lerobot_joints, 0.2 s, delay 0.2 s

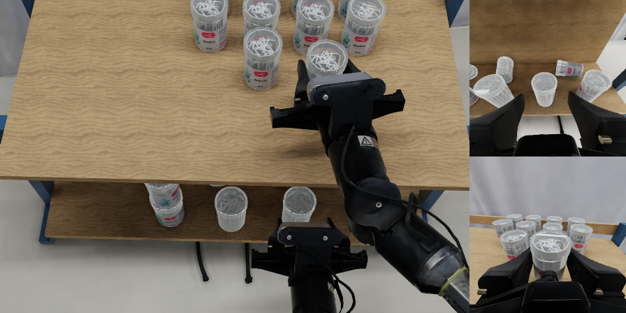R joints 33 89 -68 82 -28 -75, 447 -117 362, 98 10 -17, 10 -100 -1, 50. L joints -72 123 -84 73 57 -114, 310 -101 145, 86 -5 -50, -6 -100 1, 66. Camera 5 20 989, 45 -2 -89, -5 -100 0
{"right_j1.pos": 33.3, "right_j2.pos": 88.8, "right_j3.pos": -68.0, "right_j4.pos": 82.4, "right_j5.pos": -28.0, "right_j6.pos": -75.4, "right_grip.pos": 50, "left_j1.pos": -71.9, "left_j2.pos": 123.0, "left_j3.pos": -83.7, "left_j4.pos": 73.4, "left_j5.pos": 56.8, "left_j6.pos": -114.5, "left_grip.pos": 66}

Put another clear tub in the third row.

{"right_j1.pos": 30.6, "right_j2.pos": 96.4, "right_j3.pos": -72.6, "right_j4.pos": 74.1, "right_j5.pos": -26.4, "right_j6.pos": -67.7, "right_grip.pos": 8, "left_j1.pos": -67.1, "left_j2.pos": 128.5, "left_j3.pos": -88.5, "left_j4.pos": 75.2, "left_j5.pos": 54.0, "left_j6.pos": -114.4, "left_grip.pos": 68}
